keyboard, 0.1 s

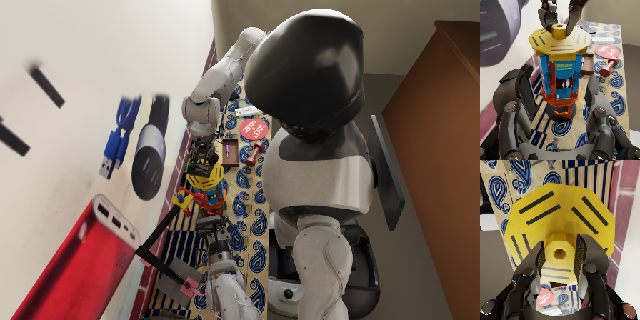R -128 730 462, -5 96 -28, -99 -1 15, 35. L -89 729 313, -23 5 97, 97 0 23, 57. Camera 1055, 0 82 57, 100 0 0

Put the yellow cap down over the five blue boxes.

R> f3 x7
